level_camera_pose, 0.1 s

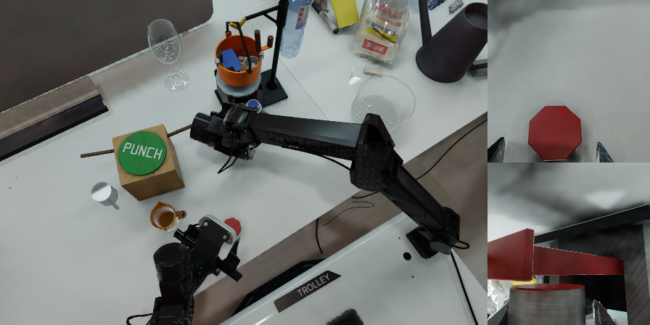R 27 698 424, 25 58 77, -95 0 30, 46. L -41 730 117, 46 56 68, 83 0 -56, 59. Camera 771, 0 93 37, 100 -1 0
R507674356525558577405500530046 L490683279546556568583500444059

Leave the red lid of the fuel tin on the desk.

R506678356525558577405500530033 L480674272531560574593499462060
